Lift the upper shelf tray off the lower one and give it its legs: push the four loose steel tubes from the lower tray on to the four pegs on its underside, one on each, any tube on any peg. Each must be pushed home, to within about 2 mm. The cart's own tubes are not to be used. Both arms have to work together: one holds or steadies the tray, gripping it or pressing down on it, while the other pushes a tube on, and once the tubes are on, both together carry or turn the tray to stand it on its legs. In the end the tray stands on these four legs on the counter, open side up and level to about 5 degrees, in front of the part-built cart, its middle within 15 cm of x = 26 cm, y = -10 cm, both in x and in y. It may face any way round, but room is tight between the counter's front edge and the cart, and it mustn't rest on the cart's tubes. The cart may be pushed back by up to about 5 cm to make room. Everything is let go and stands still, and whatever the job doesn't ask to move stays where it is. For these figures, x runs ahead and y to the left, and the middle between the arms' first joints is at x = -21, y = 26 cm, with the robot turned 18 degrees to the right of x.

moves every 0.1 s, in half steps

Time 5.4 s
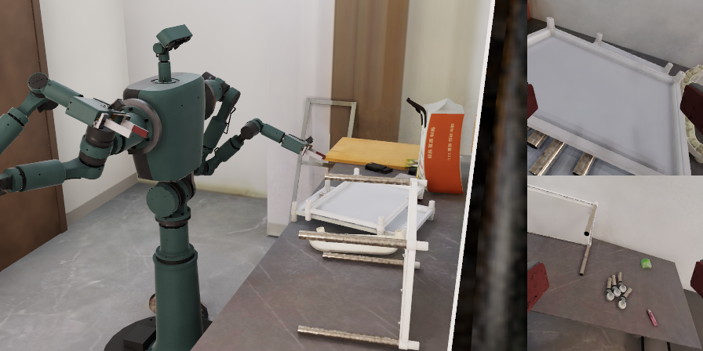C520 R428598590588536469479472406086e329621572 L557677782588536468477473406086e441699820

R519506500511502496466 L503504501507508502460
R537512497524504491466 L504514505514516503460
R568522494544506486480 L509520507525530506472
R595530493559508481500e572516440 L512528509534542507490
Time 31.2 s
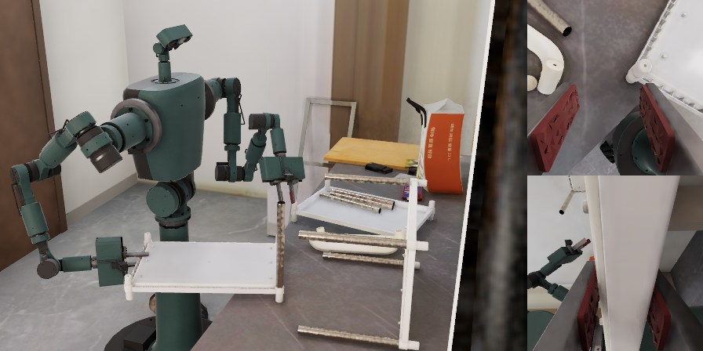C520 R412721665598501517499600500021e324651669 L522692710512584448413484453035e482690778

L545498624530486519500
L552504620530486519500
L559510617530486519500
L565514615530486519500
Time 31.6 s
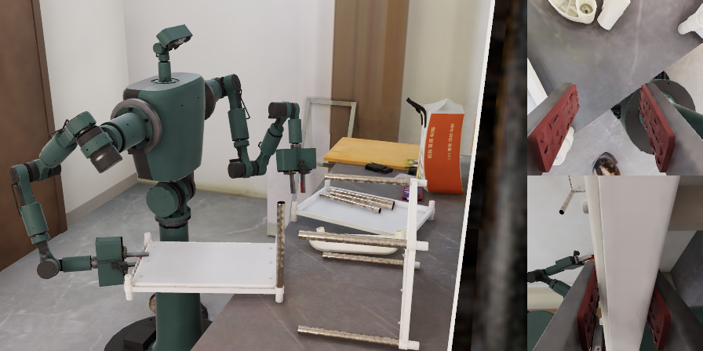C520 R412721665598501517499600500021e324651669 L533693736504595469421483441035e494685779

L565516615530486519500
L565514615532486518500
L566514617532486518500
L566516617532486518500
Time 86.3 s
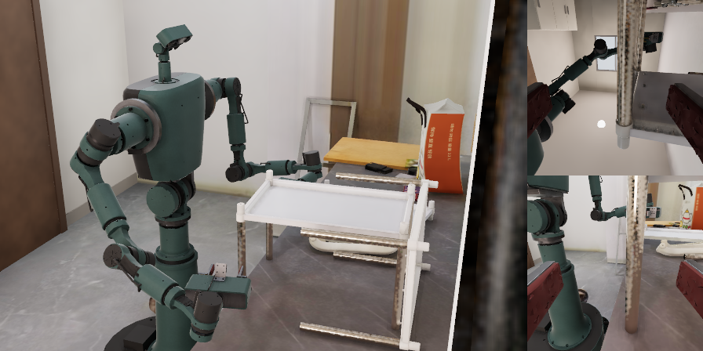C520 R478691597514500599599500486068e416670571 L513688704450499413587499450068e483695799

hold
hold
hold
hold
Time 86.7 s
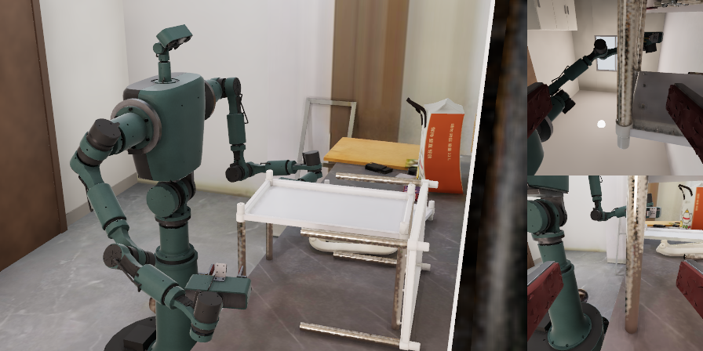C520 R478691597514500599599500486068e416670571 L513688704450499413587499450068e483695799

done
